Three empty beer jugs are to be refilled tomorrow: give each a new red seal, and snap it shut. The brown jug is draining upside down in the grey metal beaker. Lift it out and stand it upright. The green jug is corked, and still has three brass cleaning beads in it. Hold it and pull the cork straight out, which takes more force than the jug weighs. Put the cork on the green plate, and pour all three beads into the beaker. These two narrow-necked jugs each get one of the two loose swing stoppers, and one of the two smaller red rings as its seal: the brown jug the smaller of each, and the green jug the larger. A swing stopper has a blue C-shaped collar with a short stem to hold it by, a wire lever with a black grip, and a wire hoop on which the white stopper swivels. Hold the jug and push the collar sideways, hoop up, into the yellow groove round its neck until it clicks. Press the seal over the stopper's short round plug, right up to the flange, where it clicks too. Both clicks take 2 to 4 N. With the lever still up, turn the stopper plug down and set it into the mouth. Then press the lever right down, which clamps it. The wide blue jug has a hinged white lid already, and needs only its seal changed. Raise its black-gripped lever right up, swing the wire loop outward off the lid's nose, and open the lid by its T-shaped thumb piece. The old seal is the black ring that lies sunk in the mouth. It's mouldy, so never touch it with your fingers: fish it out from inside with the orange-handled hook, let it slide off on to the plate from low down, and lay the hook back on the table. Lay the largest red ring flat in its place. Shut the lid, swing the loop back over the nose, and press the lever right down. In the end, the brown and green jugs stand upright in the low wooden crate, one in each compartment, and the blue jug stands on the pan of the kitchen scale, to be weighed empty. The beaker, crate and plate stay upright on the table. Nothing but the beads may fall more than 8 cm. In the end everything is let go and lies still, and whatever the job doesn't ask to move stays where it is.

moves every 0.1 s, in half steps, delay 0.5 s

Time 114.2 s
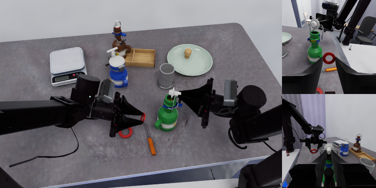C553 R527633350404494528528500596013 L502644340597523492496482402033

L526474519497510482500
L521478517496508487500
L512486507496504493500
L506496500
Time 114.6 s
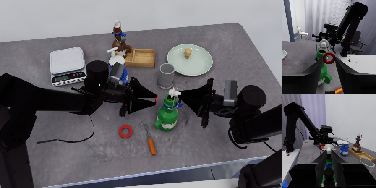C553 R527633350404494528528500596013 L511636350598501480481482404033

L504500499
L504502501
L504504501
L504504501
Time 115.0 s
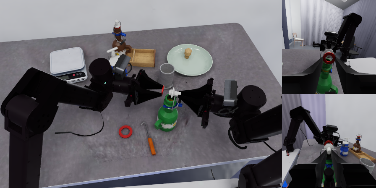C553 R527633350404494528528500596013 L515632353596492475474483405033

hold
hold
hold
hold
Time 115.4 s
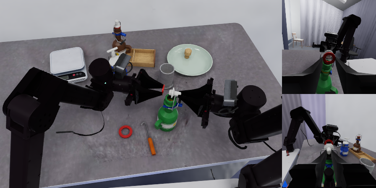C553 R527633350404494528528500596013 L515632353596492474473482405033

hold
hold
hold
L505500496502502499500
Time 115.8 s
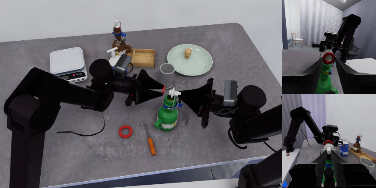C553 R527633350404494528528500596013 L515632353596492474473482405033

L511502495504504501500
L517502493
L517504493
L512502497
hold
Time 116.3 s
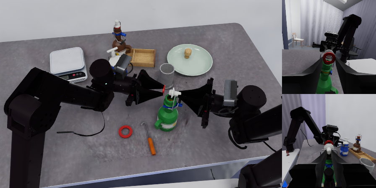C553 R527633350404494528528500596013 L515632353596492475473482405033

hold
hold
hold
L499500502500502500500
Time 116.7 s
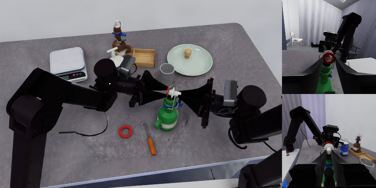C553 R527633350404494528528500596014 L518633352596492473472482406033

hold
hold
hold
hold
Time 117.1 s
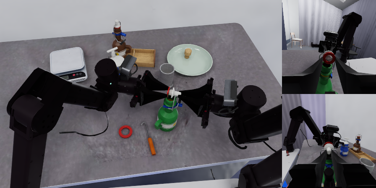C553 R527633350404494528528500596014 L519633352596492473472483406033

hold
hold
hold
L502500501
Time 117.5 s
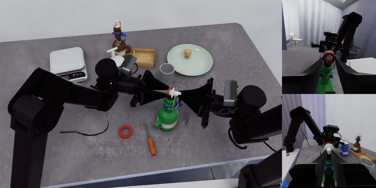C553 R527633350404494528528500596014 L519633352596492473472483406033

L506500498
L508502498500502500500
L512502497
L515502494
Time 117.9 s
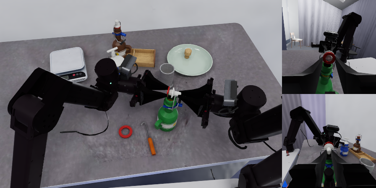C553 R527633350404494528528500596014 L518633352596492472471483406033

L517500493
L517502493
L520502490501500502500
L518502491
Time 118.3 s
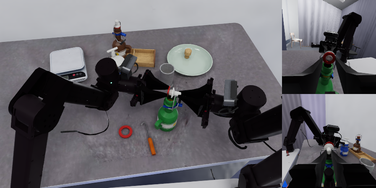C553 R527633350404494528528500596014 L519633352596492472471483406033

L518500491
L518502491
L516502491
L516500489
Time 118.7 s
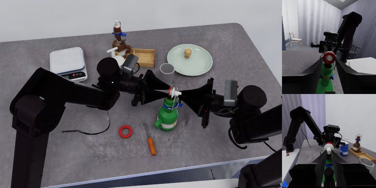C553 R527633350404494528528500596014 L520633352596493471471484406033

L518500489
L518502491
L516502491
L514500492
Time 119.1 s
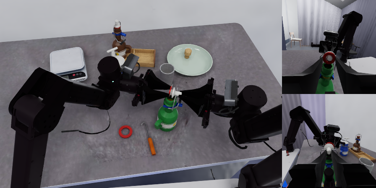C553 R527633350404494528528500596014 L520633352596493471471483406033

L510500493
L505500494
L501500496
L495500497
L491500498
L488498501
L487496504
L490496503
L496496501
L499496498
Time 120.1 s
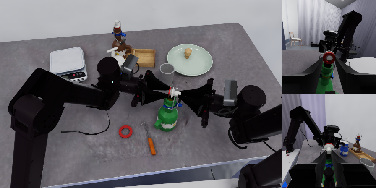C553 R527633350404494528528500596014 L519633352596493471471483406033

L499496498
hold
L500496500
hold
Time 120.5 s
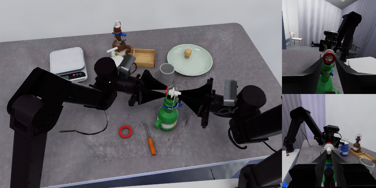C553 R527633350404494528528500596014 L517633353596493472471483406033

hold
hold
L504498499
L506498498
L510500497
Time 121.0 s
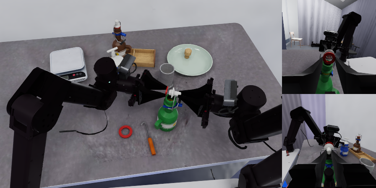C553 R527633350404494528528500596014 L517633353596493472471483406033

L511502495499502498500
L513502494
L515502496
L518502497498498499500
L518504497
L517502495
L519500493
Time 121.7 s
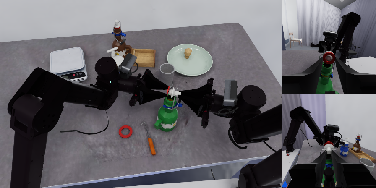C553 R527633350404494528528500596014 L519632352595493470469484406033

L515500496
L510500497
L510500497
L509500495
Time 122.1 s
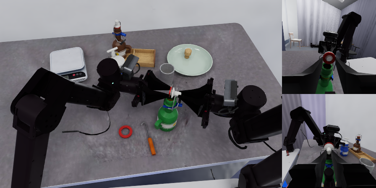C553 R527633350404494528528500596014 L520633352595492471470483406033

L510500497
L510500497
L509500495
L509500495
L505498496
L501498498
L501498498499500498514
L501498498499500498508
hold
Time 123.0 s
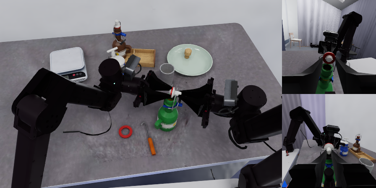C553 R527633350404494528529500596014 L521633352595492471470483406033

L497504503
L495506506
L495504506
L497502503
hold
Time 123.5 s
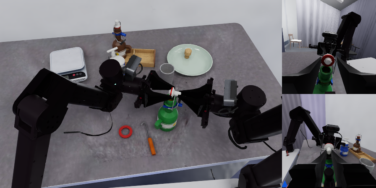C553 R527633350404494528528500596014 L522632350595491470469485406042

L492500502
L485500506
L464504506501498502540
L449508504501498504540
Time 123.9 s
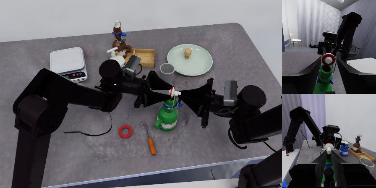C553 R527633350404494528528500596014 L522632351595491471470483406042

L444532485507484509533
L446552464511472516515
L454572457514462521505
L456580463517456522500
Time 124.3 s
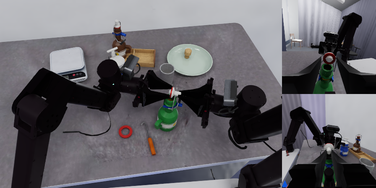C553 R527633350404494528528500596014 L519633352596491473472482406054

L476584482517454524500
L498580499519454524500
L517574514517456524500
L523570522517458522500
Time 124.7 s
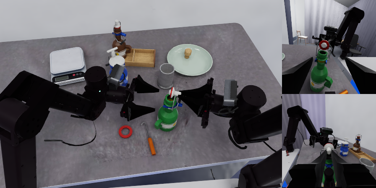C553 R527633350404494528528500596014 L508642346599501488488482402087

L521550521515468516500
L513532517512478511500
L507508510507488504500
L503498503504496501500
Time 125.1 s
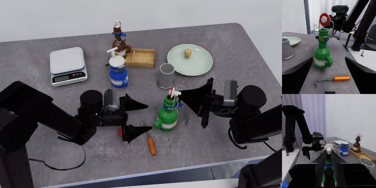C553 R527633350404494528528500596014 L506659344597518518520490403087

L502494499
L503494497
L503494497
L501494498
